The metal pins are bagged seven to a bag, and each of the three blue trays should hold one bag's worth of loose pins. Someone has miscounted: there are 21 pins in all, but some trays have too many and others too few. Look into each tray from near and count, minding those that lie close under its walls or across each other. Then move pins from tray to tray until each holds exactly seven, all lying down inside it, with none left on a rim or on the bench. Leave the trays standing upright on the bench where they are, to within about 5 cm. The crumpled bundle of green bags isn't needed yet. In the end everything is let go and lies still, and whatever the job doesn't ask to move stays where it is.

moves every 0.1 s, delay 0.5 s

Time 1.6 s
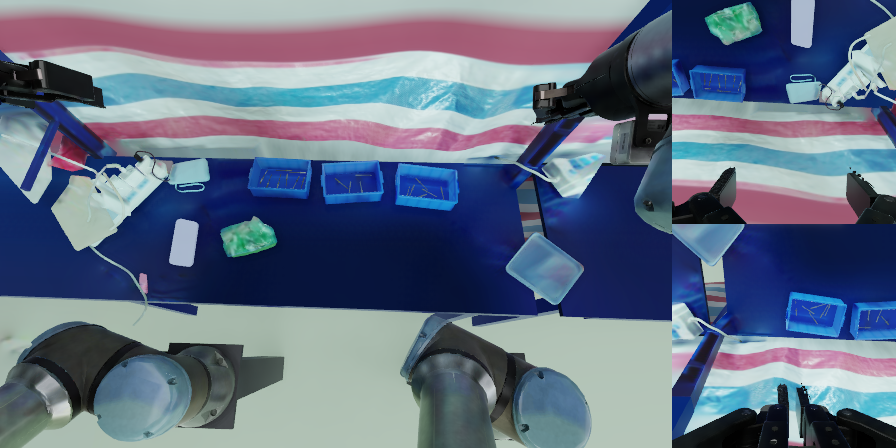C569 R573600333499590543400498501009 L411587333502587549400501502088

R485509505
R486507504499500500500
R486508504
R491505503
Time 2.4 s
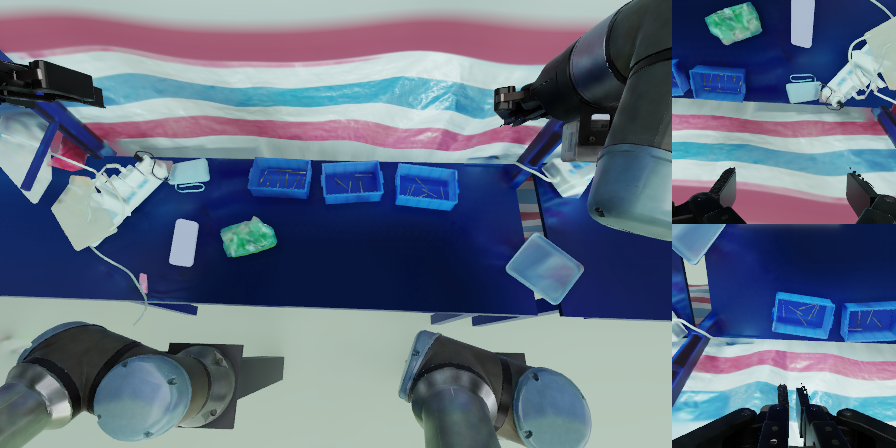C569 R564604336499591541400498501009 L411587333502587549400501502088

R486509505498500500500
R487507504
R486508504
R490505503499500499500
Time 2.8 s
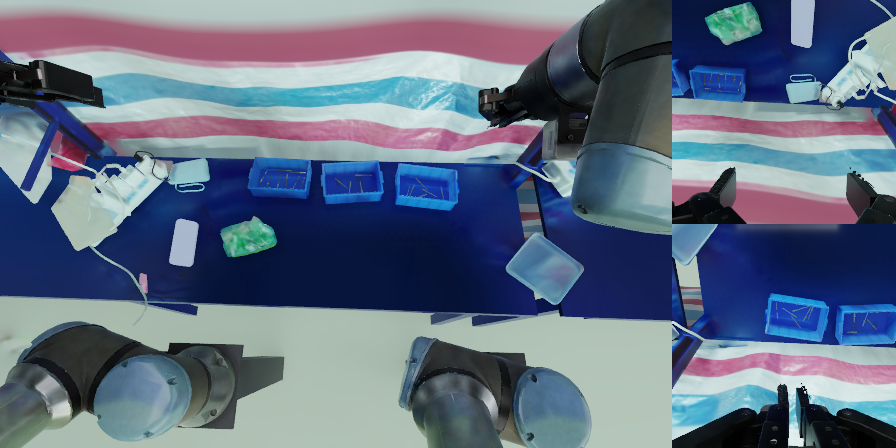C569 R560606337499592539400498501009 L411587333502587549400501502088

R490507503
R489507504
R486508505499500500500
R486509504
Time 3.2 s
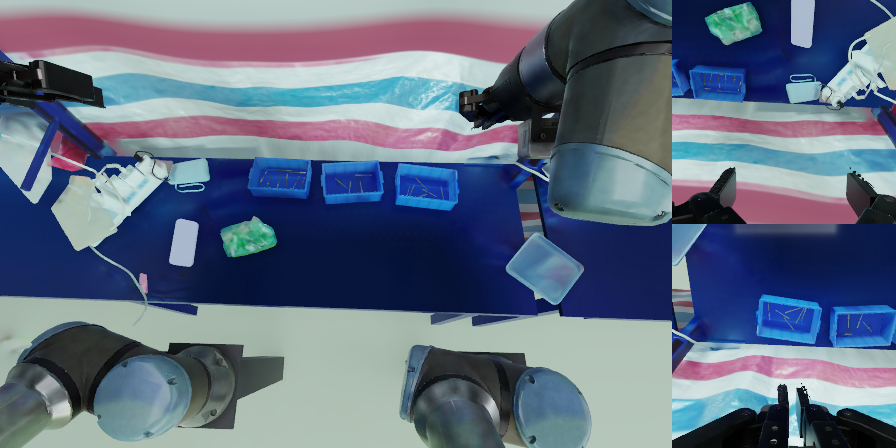C569 R555609339499593538400498501009 L411587333502587549400501502088

R486508504498500500500
R486507505
R486508505498499500500
R490506504
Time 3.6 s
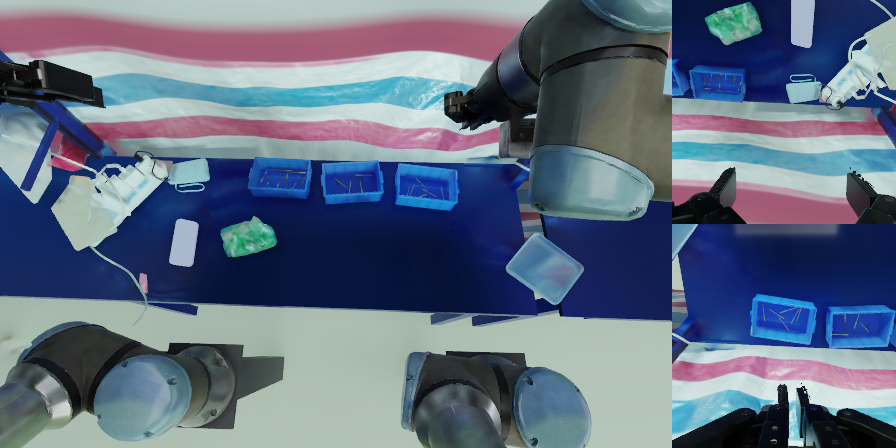C569 R551611340500593537400499501009 L411587333502587549400501502088

R490506503
R489506504
R486508505499500500500
R486509504
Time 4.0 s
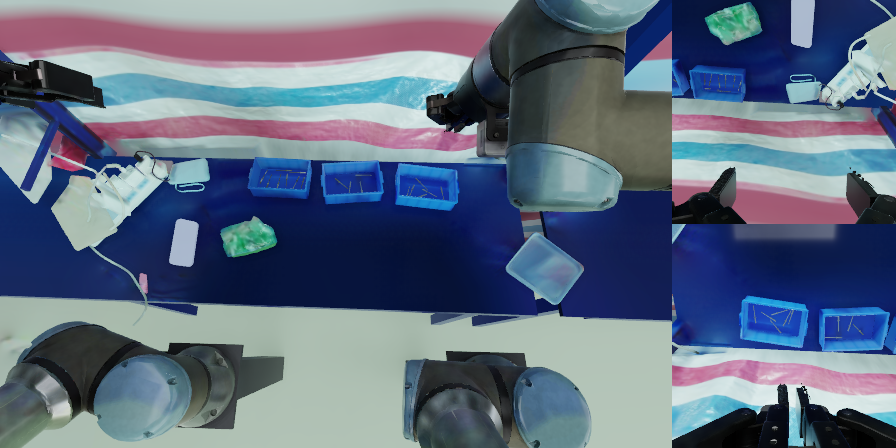C569 R546615341499594535400499501009 L411587333502587549400501502088

R486509504
R486508505499500500500
R486509505
R489507504
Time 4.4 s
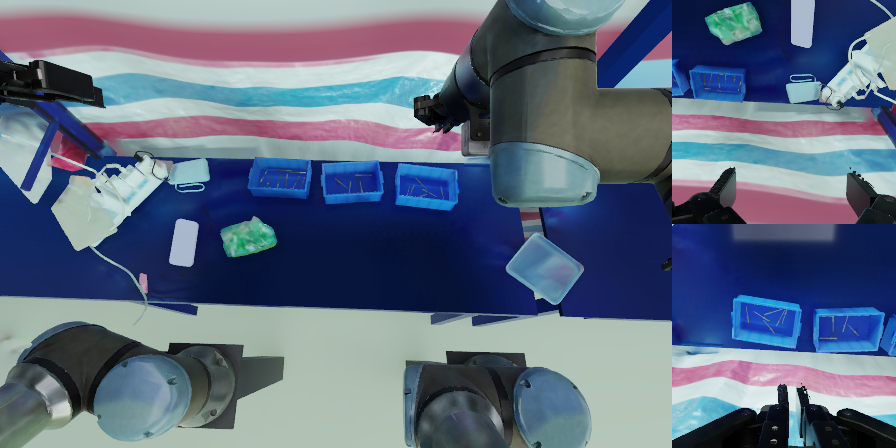C569 R542617343499594534400499500009 L411587333502587549400501502088

R489506503499500500500
R489507504
R487508504498500500500
R487508505
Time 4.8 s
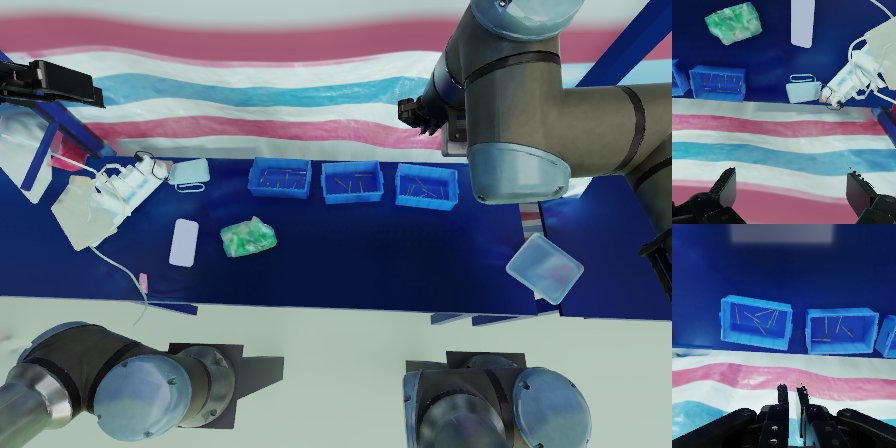C569 R537620344499595532400499500009 L411587333502587549400501502088

R486508505
R486509505499499500500
R486508505
R489506504
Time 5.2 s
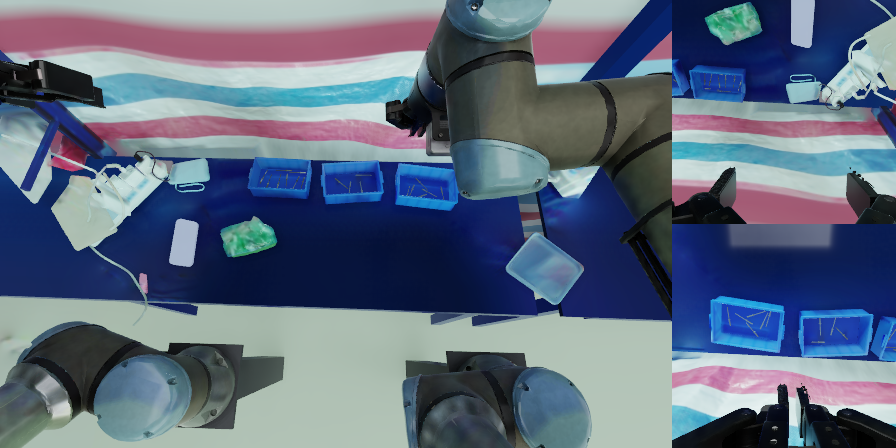C569 R533623345499595531400499500009 L411587333502587549400501502088

R489506504499500500500
R488507504
R486509505
R486509505499500500500
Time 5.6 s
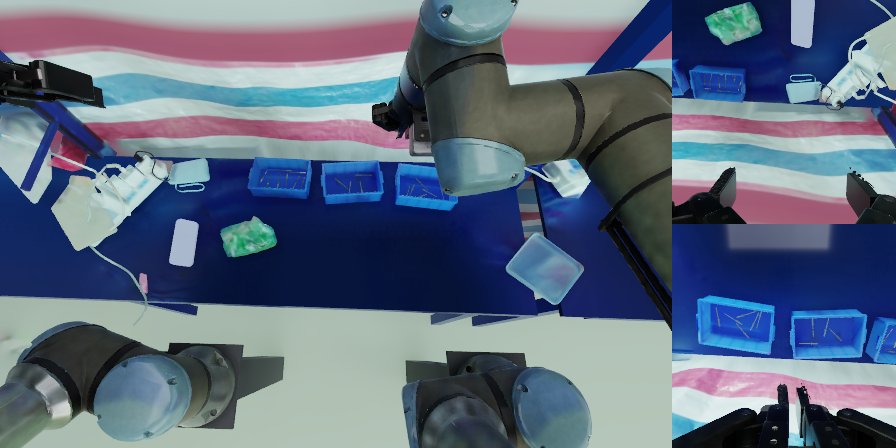C569 R528626347499595530400499500009 L411587333502587549400501502088

R487509505
R487508505498500499500
R486509504
R488507504
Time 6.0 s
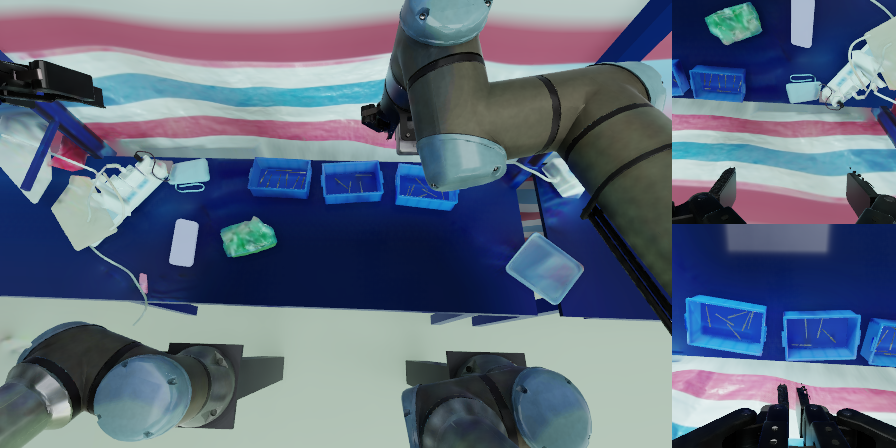C569 R524629348499596528400499499009 L411587333502587549400501502088

R488508504
R488508505499500500500
R486509505
R487509504498500500500
